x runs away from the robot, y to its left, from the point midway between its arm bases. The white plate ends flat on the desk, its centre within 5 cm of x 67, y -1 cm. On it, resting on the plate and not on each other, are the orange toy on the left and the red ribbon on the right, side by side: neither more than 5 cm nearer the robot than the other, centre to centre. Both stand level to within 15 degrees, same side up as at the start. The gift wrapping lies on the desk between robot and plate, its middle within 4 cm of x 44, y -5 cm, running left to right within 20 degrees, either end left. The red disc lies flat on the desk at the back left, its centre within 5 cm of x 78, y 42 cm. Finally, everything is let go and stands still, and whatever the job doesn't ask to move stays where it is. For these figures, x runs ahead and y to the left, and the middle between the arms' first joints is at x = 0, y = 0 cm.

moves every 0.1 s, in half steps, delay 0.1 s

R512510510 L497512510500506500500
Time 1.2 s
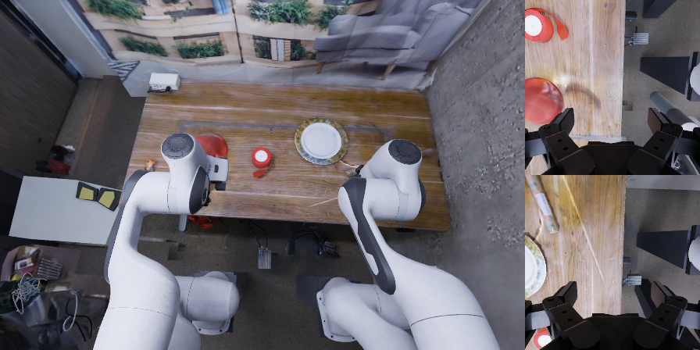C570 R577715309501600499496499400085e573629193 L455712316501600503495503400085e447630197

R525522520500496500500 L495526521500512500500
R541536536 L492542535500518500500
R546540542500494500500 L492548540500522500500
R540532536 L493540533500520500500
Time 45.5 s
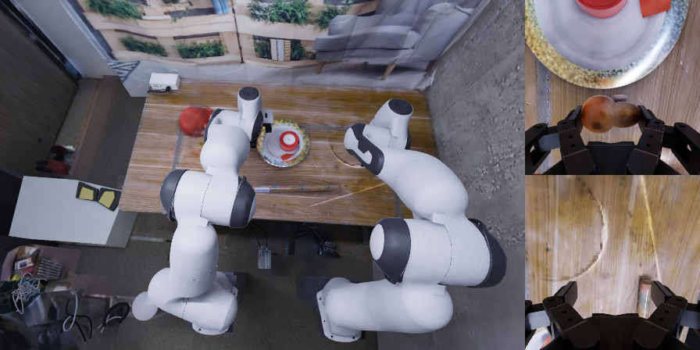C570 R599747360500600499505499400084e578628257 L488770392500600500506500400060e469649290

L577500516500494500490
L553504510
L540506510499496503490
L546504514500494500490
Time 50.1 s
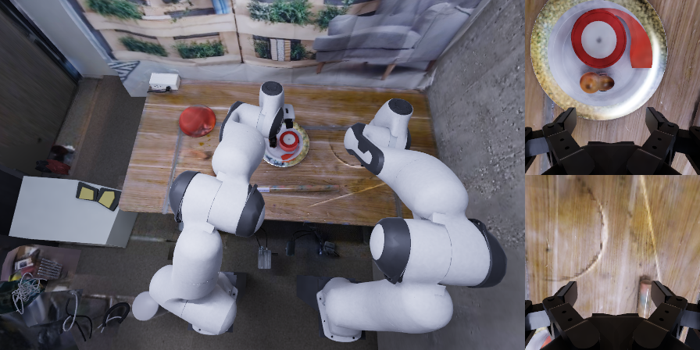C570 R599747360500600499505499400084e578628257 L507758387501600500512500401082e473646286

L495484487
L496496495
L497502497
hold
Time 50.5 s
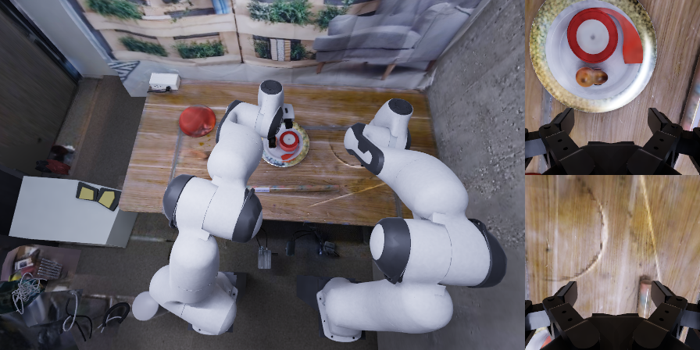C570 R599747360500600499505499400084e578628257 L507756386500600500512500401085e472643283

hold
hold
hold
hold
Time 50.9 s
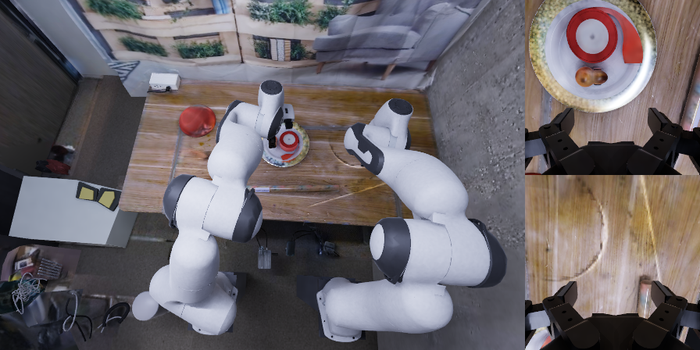C570 R599747360500600499505499400084e578628257 L507756386500600500512500401085e472643283

hold
hold
hold
hold
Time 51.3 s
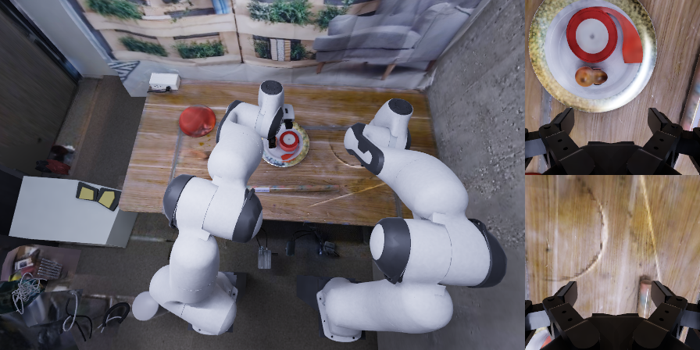C570 R599747360500600499505499400084e578628257 L507756385500600500512500401085e472643283

hold
hold
hold
hold
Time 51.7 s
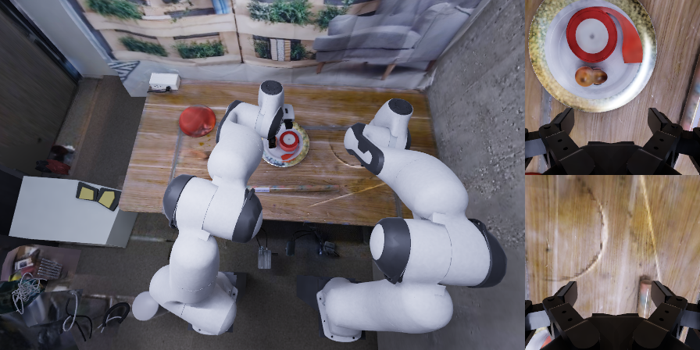C570 R599747360500600499505499400084e578628257 L507756385500600500512500401085e472643283

done
